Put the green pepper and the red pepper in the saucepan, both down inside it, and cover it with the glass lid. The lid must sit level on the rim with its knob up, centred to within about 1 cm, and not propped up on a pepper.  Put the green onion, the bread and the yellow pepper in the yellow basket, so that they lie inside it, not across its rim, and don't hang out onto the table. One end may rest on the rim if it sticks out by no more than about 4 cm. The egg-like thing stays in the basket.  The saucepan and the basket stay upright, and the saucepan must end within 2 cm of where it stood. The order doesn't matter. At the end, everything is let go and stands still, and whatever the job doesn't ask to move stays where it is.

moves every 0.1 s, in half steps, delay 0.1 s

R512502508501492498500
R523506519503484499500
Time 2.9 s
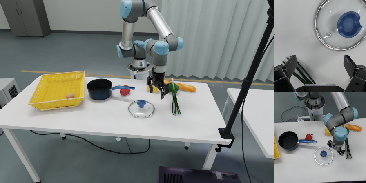C534 R527653462498600499567501426088

R559512544506460494490
R591518567509438493490
R627524593514414490480
R651530614517396489480
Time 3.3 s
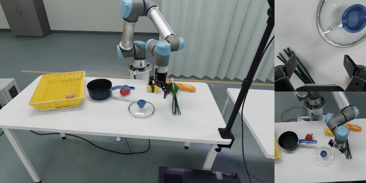C534 R534655468500600502579501439083

R652530616518394489477
R647530614520396492483
R624524596517414493484
R600518579514428496490
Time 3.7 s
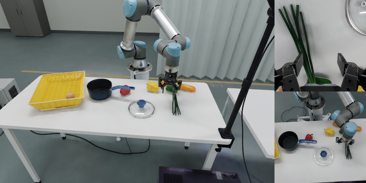C534 R552659481501599510598501478064

R573512557510448497492
R551508541507464498500
R531506526504478499500
R518502515503488499500
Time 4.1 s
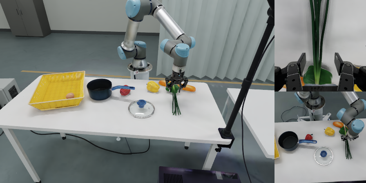C534 R561660487500599514600500499057

R510502508502494501500
R507502505
R503502503
hold
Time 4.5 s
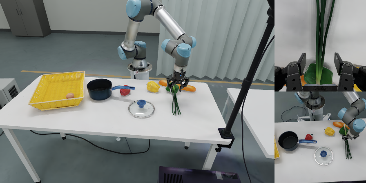C534 R562660488499599515600500501057

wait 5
R499512502
R501524503
R500546506
R499566510
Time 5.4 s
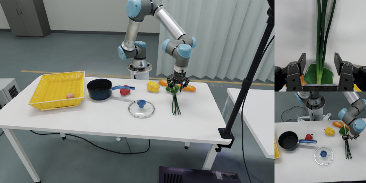C534 R562662488499599515600500502057

R498570512
R500570513
R499558510
R499546510
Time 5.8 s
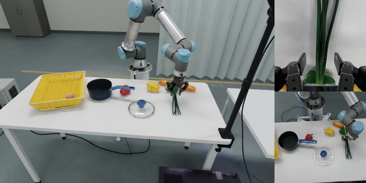C534 R562670490499599515600500502057

R500530506500500500460
R498518506500500500460
R499510504500500500460
R499504504
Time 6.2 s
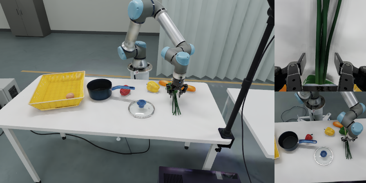C534 R562673490499599515600500502048

R499502502500500500460
R499502502500500500469
R499500502500500500480
R499500502500500500480
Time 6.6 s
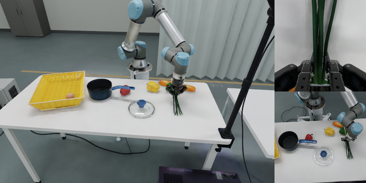C534 R562673490499599515600500502020

R499486502500500500480
R499472502
R499442502
R500414500
R501408496
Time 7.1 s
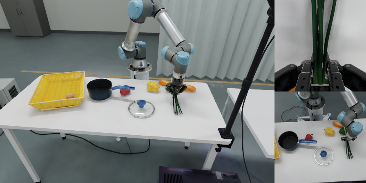C534 R562670491499599515600501502020

R501410496
R501428496
R501444498
R501460498
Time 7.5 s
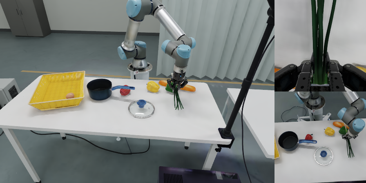C534 R562661491499599515600501502020

R501474498
R501482498
R501488498
R501490498
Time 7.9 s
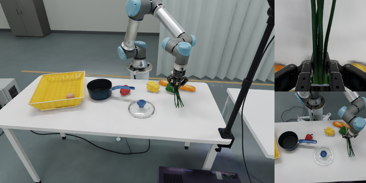C534 R562659491499599515600501502020

R501492498
R501492498
R501494498
hold
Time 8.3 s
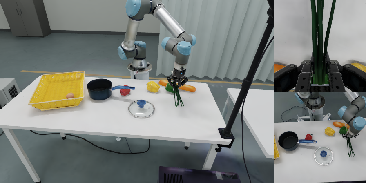C534 R562658491499599515600500502020

hold
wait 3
R500488500
R498472499
R480440502
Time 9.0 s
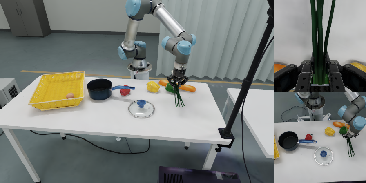C534 R562657490499599515600500502020

R461410503
R413412506496498499490
R370424508494496498490
R327452510494494500490
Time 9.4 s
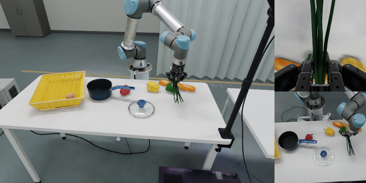C534 R556647491500599514600500502020

R294478515494494500490
R276496518492494499490
R265506518492494499490
R261510519491494501490
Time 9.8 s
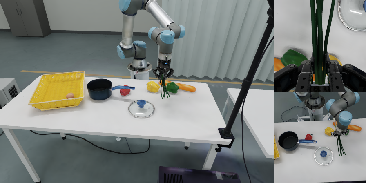C534 R531644492500599511600500505020

R256512519491494501490
R256514519491494501490
R256514519490492499490
R256514519490492499490
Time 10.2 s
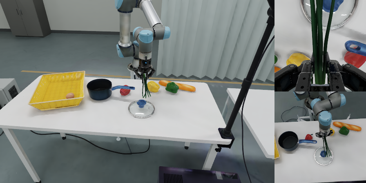C534 R502645494499600507600500507020

R256514519490492499490
R256514521492494499490
R256516521492494499490
R256516521492494499490
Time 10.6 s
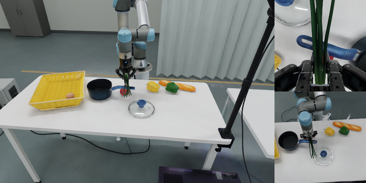C534 R473646496500600502599500510020

R256518521492494499490
R256516519492494499490
R256516519492494499490
R257516517492492499490
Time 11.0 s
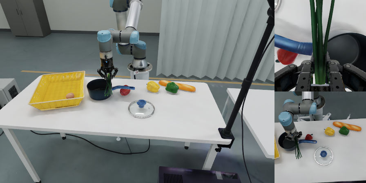C534 R444648498500600499599500513020

R257516517490492499490
R257516517490492499490
R256516519490494499490
R256518519492494499490
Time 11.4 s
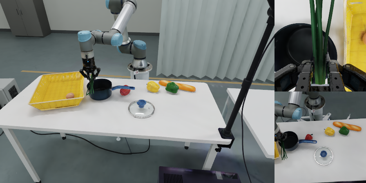C534 R415649499501600495599500516020

R256518519492494499490
R256518519492494499490
R256518519492494497490
R256518519491492497490
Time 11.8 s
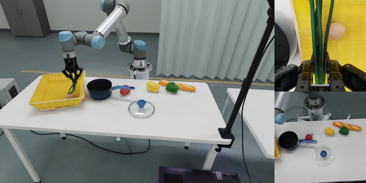C534 R386651501501600491598500518019

R256520519491492497490
R271538518492494497490
R289558518492494497490
R333590516494496498490
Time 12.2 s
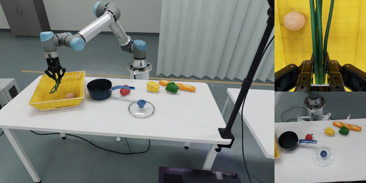C534 R357653503503599488598500521019

R375616514
R420618510
R451612506
R475588504
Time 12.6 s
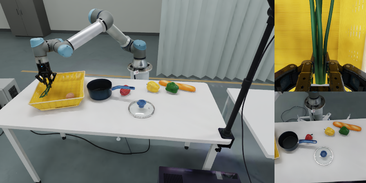C534 R343665504503599486597500522019

R487568502
R496546501500500500523
R499530502501500498523
R501520503501500498523
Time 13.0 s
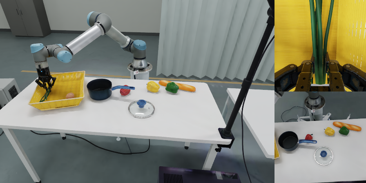C534 R341672504503599486597500522019

R501514503501500498523
R501512503500500500521
R501510503500498500505
R501508503
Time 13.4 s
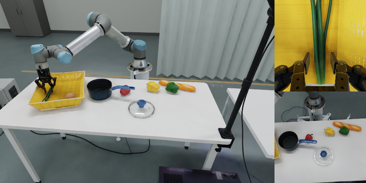C534 R341673504503599485597500522042

R501506503
R502504501
hold
hold
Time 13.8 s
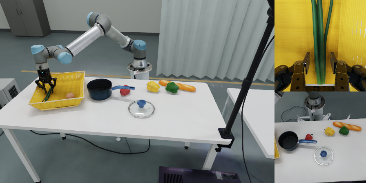C534 R341674505503599486597500523042

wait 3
R500482500
R500468500
R510422501
R517378500
R556356503499494502500
